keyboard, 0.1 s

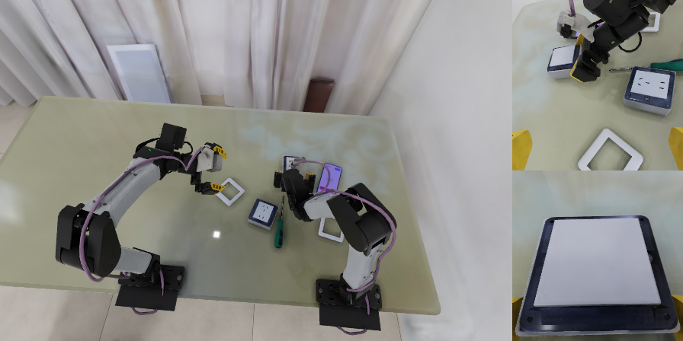R 167 889 493, 7 52 85, 100 -1 -8, 94. L -86 721 407, 86 50 8, -2 19 -98, 94. Camera 914, 2 87 50, 100 -3 0

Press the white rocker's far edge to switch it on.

R> r8 s1
